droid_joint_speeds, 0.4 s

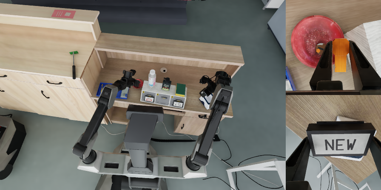R joints -19 136 -117 49 15 -61, 469 -450 151, 31 14 -94, 67 -73 11, 76. L joints -21 161 -129 5 -13 -9, 584 60 81, 58 -50 -64, -39 -87 32, 21. Camera -152 -27 1104, 51 3 -86, 6 -100 -1

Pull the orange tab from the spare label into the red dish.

[-0.09, 0.29, -0.59, 0.36, -0.25, 0.00, 0.67, 0.01, 0.12, -0.06, -0.21, 0.07, 0.37, 1.00]
